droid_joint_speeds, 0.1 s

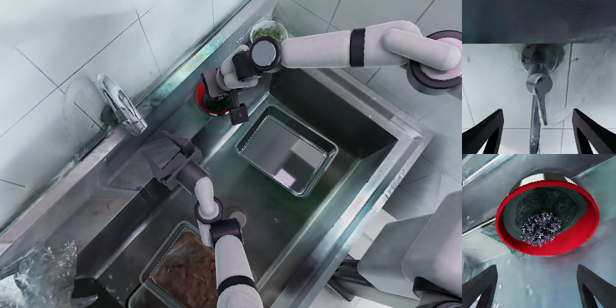R joints -90 4 -95 -47 -11 -16 -56, 589 -40 340, 33 -15 -93, 50 87 4, 67. L joints -83 44 -114 -90 -91 52 -37, 570 202 423, 100 -1 1, 1 100 -1, 59. Camera 291 272 1086, 20 -23 -95, -75 -66 0

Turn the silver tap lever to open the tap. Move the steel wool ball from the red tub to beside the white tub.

[0.10, -0.15, 0.10, 0.27, -0.13, -0.15, -0.05, 0.26, 0.00, 0.00, 0.00, 0.00, 0.00, 0.00, 0.00, 0.34]
